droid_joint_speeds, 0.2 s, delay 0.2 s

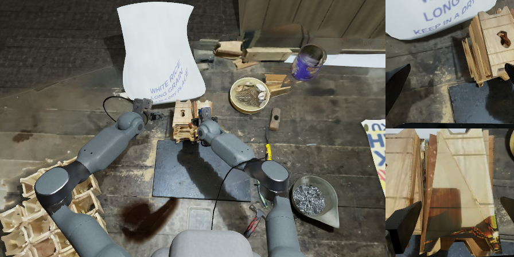R joints 2 86 -58 43 101 -23 35, 753 12 242, 62 7 -78, 11 -99 0, 89. L joints -19 -42 69 -77 -104 32 -21, 712 262 371, 62 -12 -77, -19 -98 -1, 101. Camera 55 27 1548, 44 3 -90, 4 -100 -1

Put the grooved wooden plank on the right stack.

[0.17, -0.46, 0.07, 0.76, 0.15, -0.18, 0.27, 0.11, 0.00, 0.00, 0.00, 0.00, 0.00, 0.00, 0.00, 0.00]
